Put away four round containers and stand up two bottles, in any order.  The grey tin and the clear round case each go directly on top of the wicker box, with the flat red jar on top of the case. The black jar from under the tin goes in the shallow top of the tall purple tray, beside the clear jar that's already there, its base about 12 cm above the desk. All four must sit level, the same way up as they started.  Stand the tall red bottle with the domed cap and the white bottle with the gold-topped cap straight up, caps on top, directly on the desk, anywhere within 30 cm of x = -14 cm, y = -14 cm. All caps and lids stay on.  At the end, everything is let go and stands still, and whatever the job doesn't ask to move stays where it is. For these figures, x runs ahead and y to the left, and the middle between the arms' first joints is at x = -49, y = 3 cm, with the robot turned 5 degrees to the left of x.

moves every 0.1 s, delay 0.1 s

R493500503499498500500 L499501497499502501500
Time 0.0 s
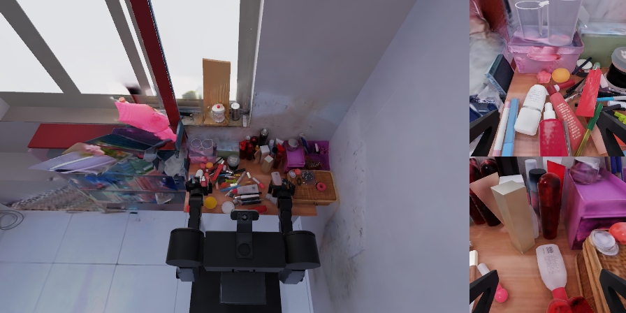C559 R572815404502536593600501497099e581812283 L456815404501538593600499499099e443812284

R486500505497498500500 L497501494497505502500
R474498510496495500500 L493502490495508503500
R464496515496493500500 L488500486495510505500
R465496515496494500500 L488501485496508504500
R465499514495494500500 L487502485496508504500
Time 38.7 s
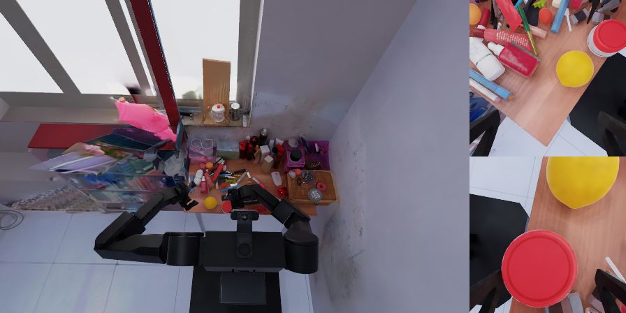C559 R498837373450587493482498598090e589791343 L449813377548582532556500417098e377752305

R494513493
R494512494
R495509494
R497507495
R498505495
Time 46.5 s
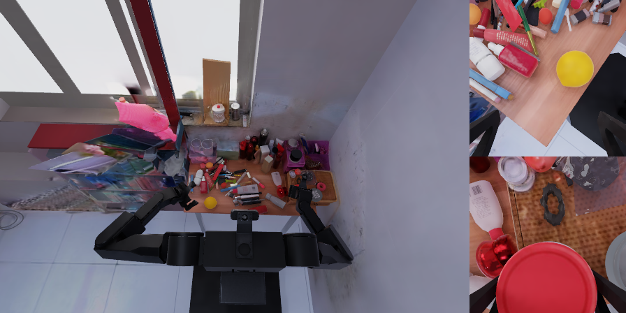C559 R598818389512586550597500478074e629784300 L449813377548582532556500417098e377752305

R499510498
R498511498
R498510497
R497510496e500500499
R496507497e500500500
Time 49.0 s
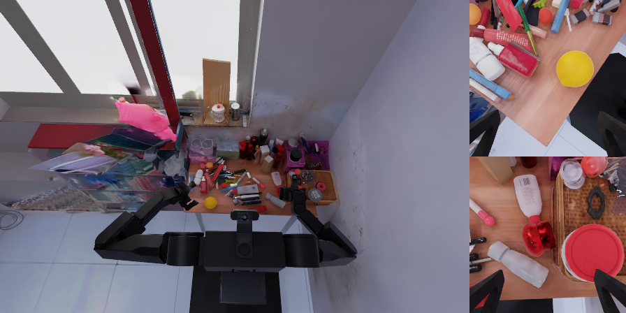C559 R581809384502585552600499498088e631779306 L449813377548582532556500417098e377752305

R458500499500486501492e492502522
R459499499500486501500
R459502496499485501500
R458503495498483500500
R471500498499488500500e494497520
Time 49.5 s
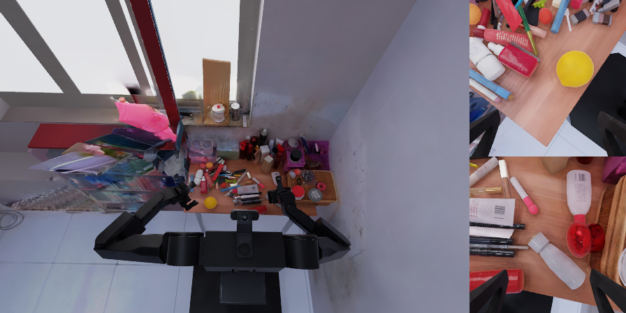C559 R562812382490587549597499523080e627781313 L449813377548582532556500417098e377752305

R479500499499487498500e500491519
R483502496497483496500
R489505494496483495500
R494506495497483493500
R494505494496483493495e507481518
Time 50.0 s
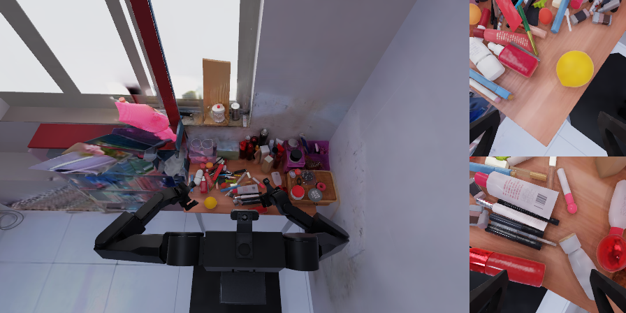C559 R550813378480589540586497550080e626779321 L449813377548582532556500417098e377752305

R494505495496484494495e505480520
R495504497497483493500
R495506495496483493500
R494506495496483494500
R493505495497483494500
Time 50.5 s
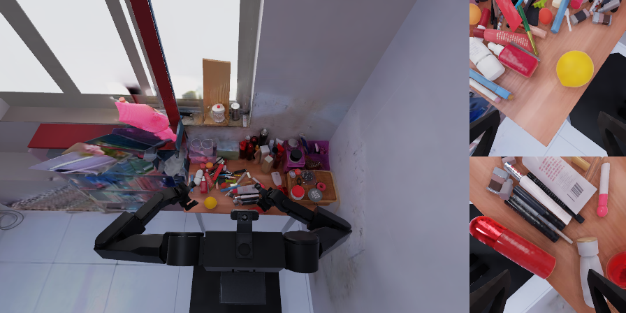C559 R546817373479594526565494576075e627772329 L449813377548582532556500417098e377752305

R493505496497483494500e496484523
R491506495496483494500e495483526
R493504497497483493495
R491506495496483494495
R488506494496482495500
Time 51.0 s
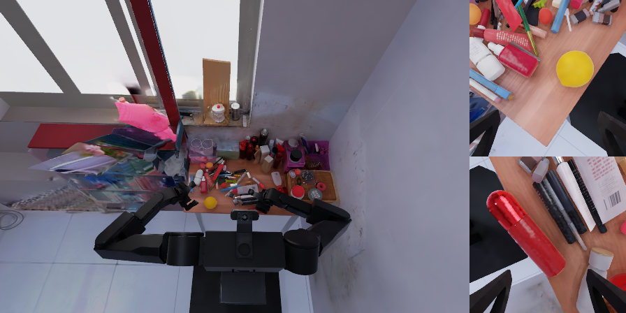C559 R542820369483598513537494593072e625766338 L449813377548582532556500417098e377752305

R489505496497483495500e486486527
R490505498497483494500e485483530
R492505498497482493500
R490508499498483494500
R492509499499485495500
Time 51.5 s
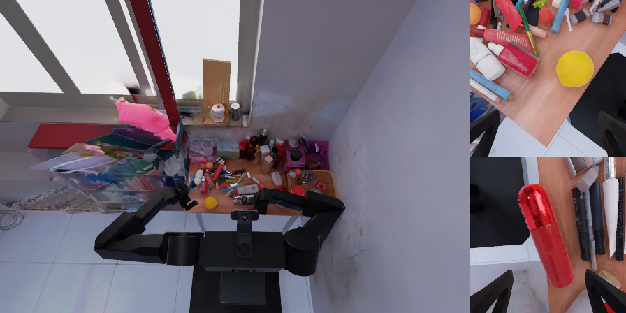C559 R537823365490599501504499600070e619761349 L449813377548582532556500417098e377752305

R496506503500490496500e486484522
R498505505501492496500e488480521
R500503506502491495500
R496506503501491497500
R496507501501492497500
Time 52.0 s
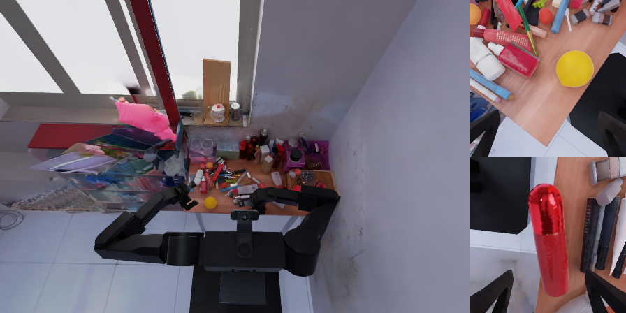C559 R535826364496600499485500599070e613757357 L449813377548582532556500417098e377752305

R498505505502494497500e488488515
R498503506502494497500e487484516
R500500508502495497500
R499500504
hold
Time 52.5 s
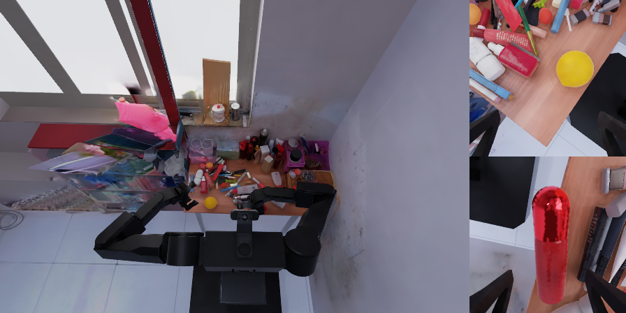C559 R535829364499600499476500597070e609754361 L449813377548582532556500417098e377752305

hold
hold
hold
hold
R499499502
R499499502
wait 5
R500503500
R500506500
R501512501
R502518500
R503521498e495505501
R502522496e494506501
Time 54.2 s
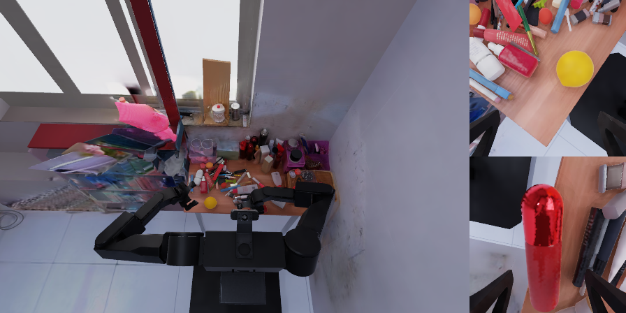C559 R534832366499600500475499597070e607754362 L449813377548582532556500417098e377752305

R502517498
R501514500
R501514496
R501514495
R500511496
